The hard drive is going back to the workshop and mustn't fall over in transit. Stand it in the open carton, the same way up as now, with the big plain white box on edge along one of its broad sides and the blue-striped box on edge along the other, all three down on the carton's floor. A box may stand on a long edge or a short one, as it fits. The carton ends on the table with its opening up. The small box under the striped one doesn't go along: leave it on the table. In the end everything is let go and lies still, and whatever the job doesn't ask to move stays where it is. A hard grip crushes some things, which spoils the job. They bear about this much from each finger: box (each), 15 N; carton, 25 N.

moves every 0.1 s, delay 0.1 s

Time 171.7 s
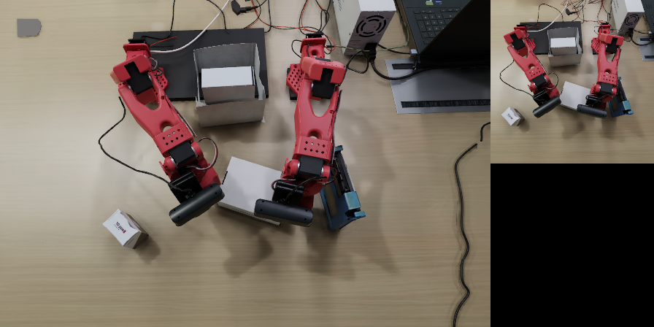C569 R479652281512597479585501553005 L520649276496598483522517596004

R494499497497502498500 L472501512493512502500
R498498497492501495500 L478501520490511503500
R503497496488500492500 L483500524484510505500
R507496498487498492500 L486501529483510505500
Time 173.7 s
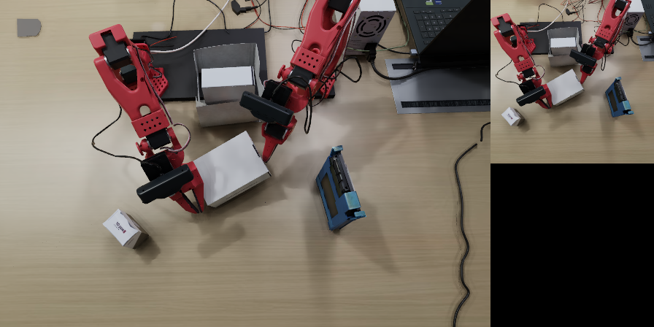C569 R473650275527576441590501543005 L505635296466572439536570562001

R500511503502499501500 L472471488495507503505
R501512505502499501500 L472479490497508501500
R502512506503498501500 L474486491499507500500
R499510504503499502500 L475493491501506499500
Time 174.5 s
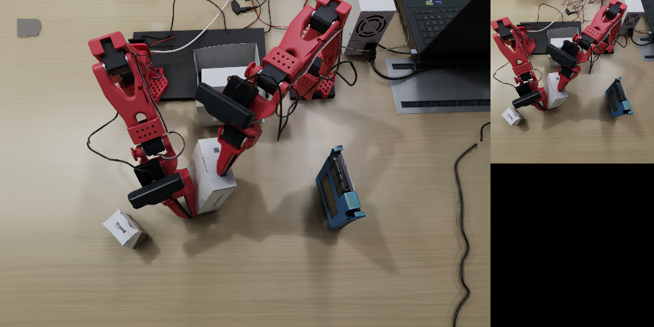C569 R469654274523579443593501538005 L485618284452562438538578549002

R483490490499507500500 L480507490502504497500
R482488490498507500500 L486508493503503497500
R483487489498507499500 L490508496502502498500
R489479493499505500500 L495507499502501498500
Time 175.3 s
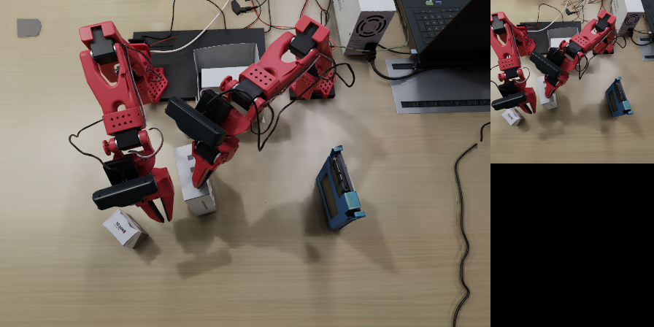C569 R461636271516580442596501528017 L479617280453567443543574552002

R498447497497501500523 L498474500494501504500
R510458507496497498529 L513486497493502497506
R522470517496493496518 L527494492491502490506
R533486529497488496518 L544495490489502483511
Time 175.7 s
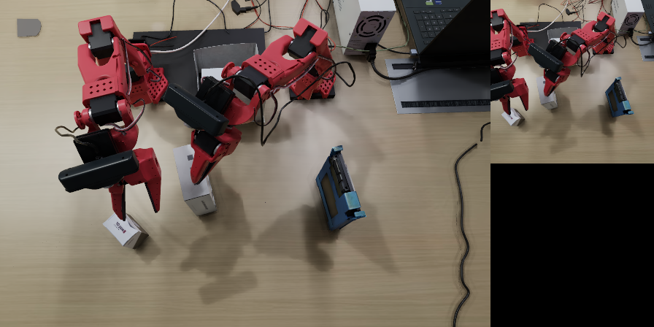C569 R464619273519578441596499529052 L483611278454564438547576544006

R538496535496485495510 L552492491487503479509
R530503532498487495510 L556493494488503476514
R523502527499489496506 L556495498489504475509
R513499515499493498500 L556499504491504474514
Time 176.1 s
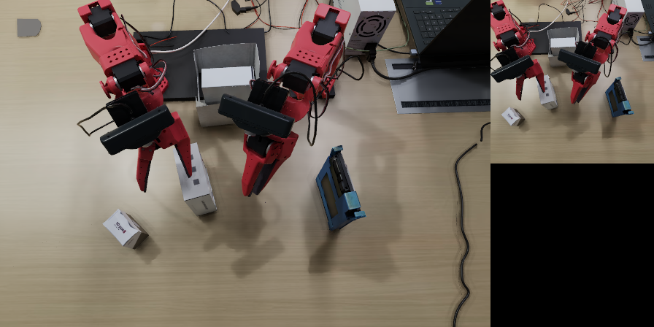C569 R476619286533575443589494545066 L507607275473563428573562527021

R506499505499497499500 L555504508494504473510
R503498502 L554507513496504472515
R503498502 L553510518497504470511
R504498502 L542510518499504475512
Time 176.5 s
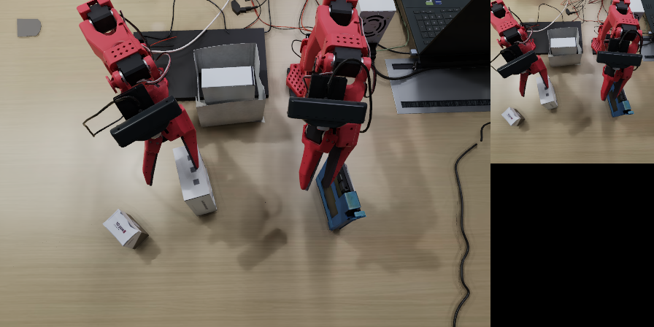C569 R476619287534575444589494546066 L531610280496564423594527518039

R504498502 L532509517501503480507
R503499502 L516504510500502489500
L503501503
hold
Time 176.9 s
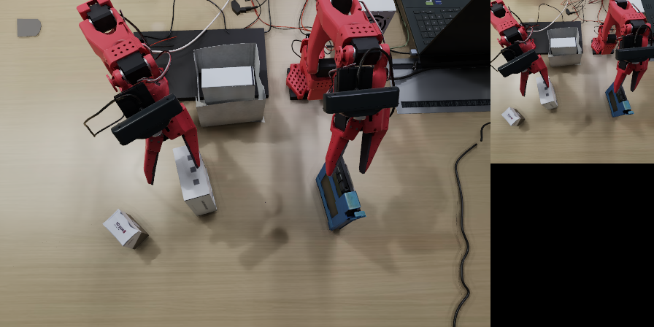C569 R477618287535574443588494547066 L539612284506565424598511517045

hold
hold
hold
hold
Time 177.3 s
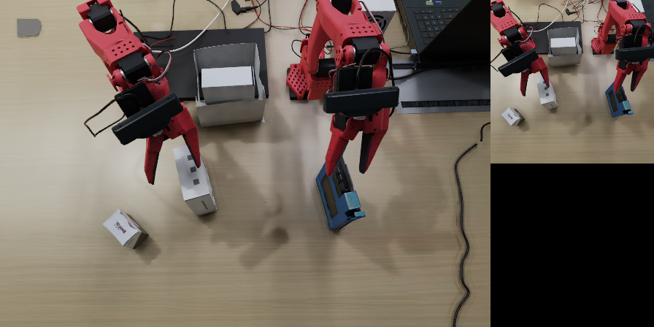C569 R477618287535574443588494547066 L539612284506565424598510517045

hold
hold
R505504506505504496500
R509509511511509492500
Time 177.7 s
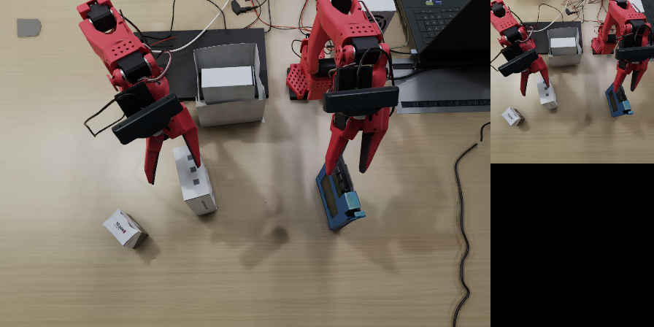C569 R478619288536575444589490544066 L539612284506565424598510517045

R508519504507505496500
R504528495
R495523493501503501495
R488516494503506501495
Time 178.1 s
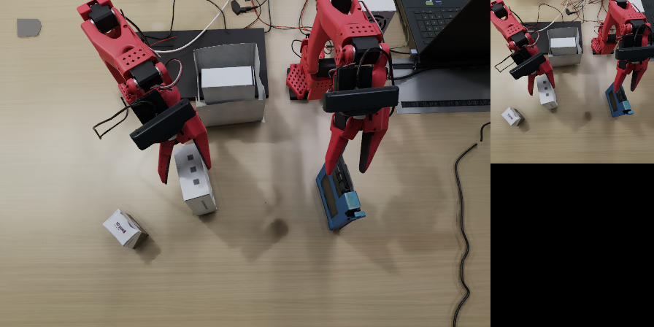C569 R481626289538575446590483540065 L539612284506564424598510517045

R486507494501507500489
R483504494501508500491
R488503496501505501489
R491502496501504501489
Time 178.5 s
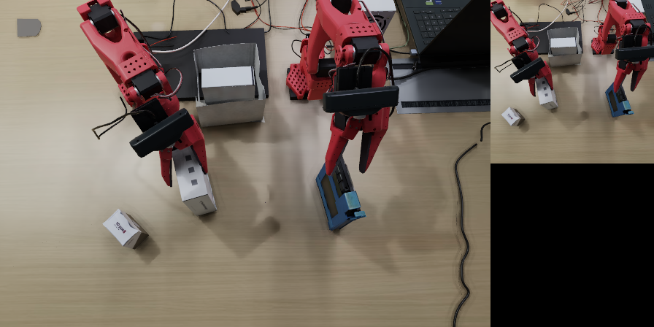C569 R478628288536576446592483536053 L539612284506564424598510517045

R493501496501504501489
R493501496501504501489
R493501496500503500489
R493502496500503500489
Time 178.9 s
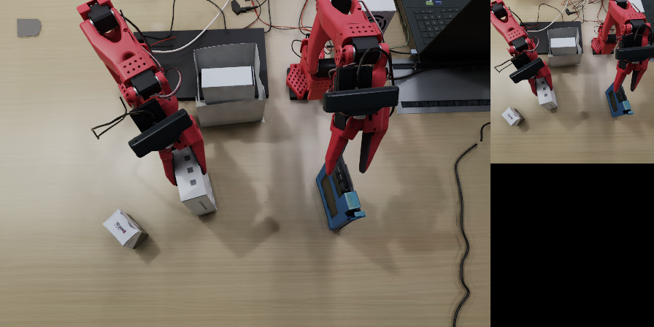C569 R478628288535576445592483535045 L539612284506564424598510517045

R494501497501503501495
R496501498501502501495
R499499499499501500495
R499500500500500500505
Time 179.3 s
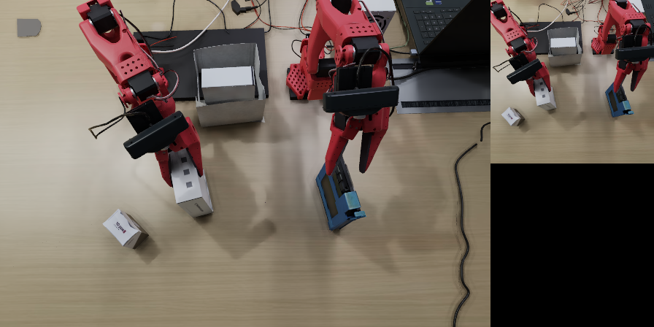C569 R477628287534576445593483533045 L539612284506564424598510517045

R500487500
R500473500
R510461509494493497500
R520452517489487494500
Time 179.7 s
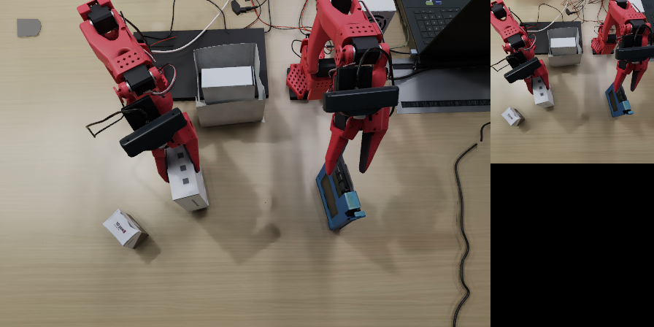C569 R476622288533578446593483532045 L539612284506564424598510517045

R524449526488483494500
R527450530487480493500
R524452533487479492500
R523454536487478491500
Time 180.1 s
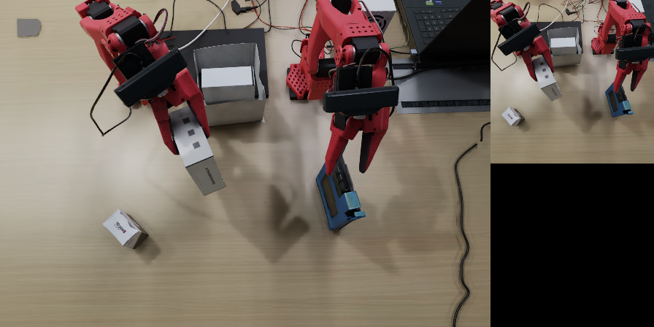C569 R484604298550568446582483554045 L539612284506564424598510517045

R520456541487477490500
R518459545487475489500
R515466550488473490500
R512474554490471491500
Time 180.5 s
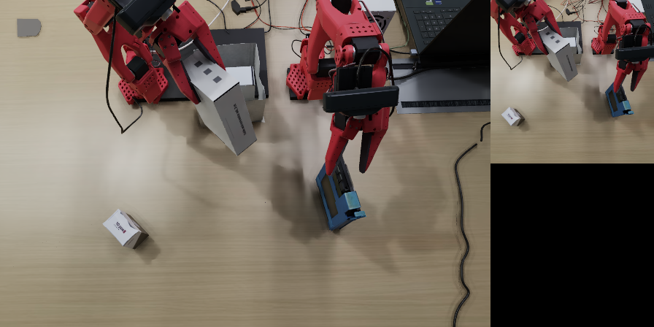C569 R491590314572554456559485579045 L539612284506564424598510517045

R507484558492469495500
R502491560494467497500
R495494559494466497500
R489496558495465498500
